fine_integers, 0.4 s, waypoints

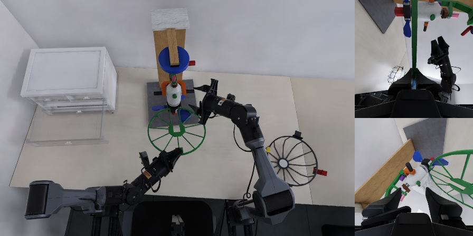R 378 -62 351, 51 63 -59, -84 21 -50, 59. L 181 -10 285, 72 -67 -19, 28 2 96, 5. Camera -6 -3 1088, 37 0 -93, 6 -100 2
37822,-6197,35089,-15455,15666,1190,5861,18103,-985,28541,15574,8771,4484,459

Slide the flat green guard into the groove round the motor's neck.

39448,-6039,34762,-13103,17527,2839,5912,18106,-988,28551,15573,8763,4489,0
